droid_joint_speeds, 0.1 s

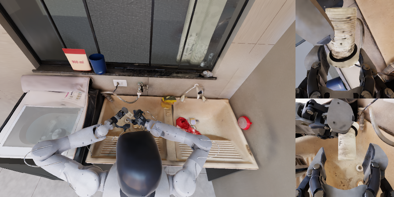R joints -5 -49 -5 -112 -6 9 1, 460 93 398, 47 88 -6, 88 -47 0, 77. L joints -23 -21 38 -128 114 1 -25, 495 140 411, 83 -54 -14, 14 45 -88, 60. Camera -86 -35 1292, 63 -1 -78, 3 -100 3

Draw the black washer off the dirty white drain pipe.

[-0.02, -0.29, 0.02, 0.26, 0.01, 0.07, -0.05, 0.48, 0.00, 0.00, 0.00, 0.00, 0.00, 0.00, 0.00, 0.68]
